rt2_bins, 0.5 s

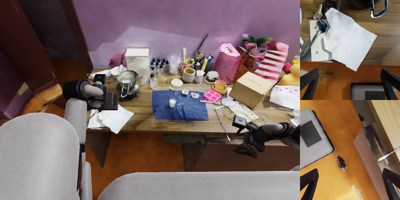R 375 -315 105, 20 37 -91, 88 -47 0, 89. L 510 256 202, 53 0 -85, 1 -100 0, 89. Base. Camera 63 59 685, 70 0 -71, -1 -100 -1

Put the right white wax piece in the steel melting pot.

0 128 128 128 128 128 128 2 128 128 128 128 128 128 3 147 130 128
